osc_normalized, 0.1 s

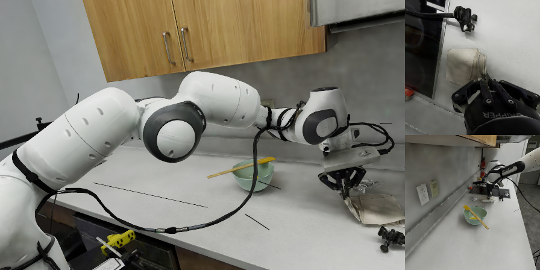R 787 -221 61, 9 -13 -99, -69 71 -16, 9. Camera 105 -549 557, 51 80 -32, 80 -58 -17

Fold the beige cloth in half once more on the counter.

[0.000, 0.000, 0.000, 0.000, 0.000, 0.000, 0.99]
